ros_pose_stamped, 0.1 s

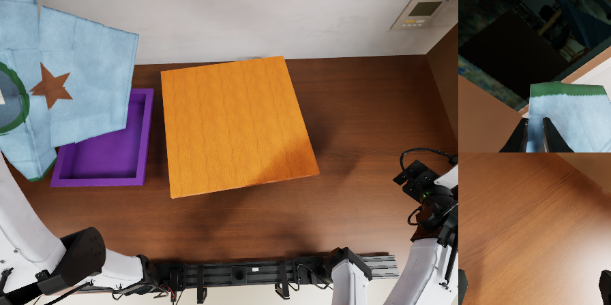R 199 -459 218, 55 -53 -65, -69 -72 0, 95. L 446 388 584, 96 27 -3, 16 -64 -75, 12. Camera 66 28 794, 36 -2 -93, -4 -100 0
right_pose: {position: {x: 0.1992, y: -0.4590, z: 0.2184}, orientation: {x: 0.842, y: -0.341, z: 0.388, w: 0.156}}
right_gripper: {position: 0.0946}
left_pose: {position: {x: 0.4464, y: 0.3884, z: 0.5839}, orientation: {x: -0.687, y: 0.203, z: -0.592, w: 0.370}}
left_gripper: {position: 0.0116}

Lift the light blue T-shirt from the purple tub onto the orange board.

right_pose: {position: {x: 0.1992, y: -0.4589, z: 0.2183}, orientation: {x: 0.843, y: -0.341, z: 0.387, w: 0.155}}
left_pose: {position: {x: 0.4464, y: 0.3893, z: 0.5825}, orientation: {x: -0.688, y: 0.203, z: -0.591, w: 0.369}}
left_gripper: {position: 0.0000}
